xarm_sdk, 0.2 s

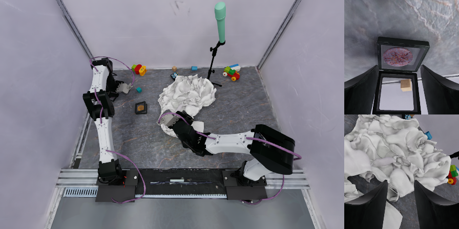R 283 -6 153, 93 28 -24, 37 -65 67, 39. L 511 438 37, 0 4 -100, -98 21 0, 61. Camera -111 12 852, 49 3 -87, 1 -100 -3
right.set_servo_cartesian([283.5, -5.8, 152.6, 109.7, -45.0, 92.8])
right.set_gripper_position(388)
left.set_servo_cartesian([510.8, 438.1, 36.5, 179.7, 2.3, -102.3])
left.set_gripper_position(608)

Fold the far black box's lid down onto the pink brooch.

right.set_servo_cartesian([283.4, -5.7, 152.5, 109.8, -45.1, 92.6])
right.set_gripper_position(396)
left.set_servo_cartesian([508.3, 440.0, 67.5, 181.1, 3.1, -102.3])
left.set_gripper_position(618)
